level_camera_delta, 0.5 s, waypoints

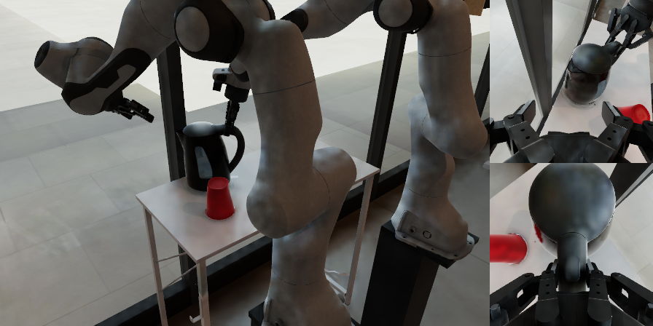R -60 533 1182, -26 97 -3, -2 2 100, 31. L -312 447 1073, 47 70 54, 82 -12 -56, 85. Camera 739, 0 49 87, 100 0 0

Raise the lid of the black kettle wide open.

R507491474504545501469 L525512540500497500441
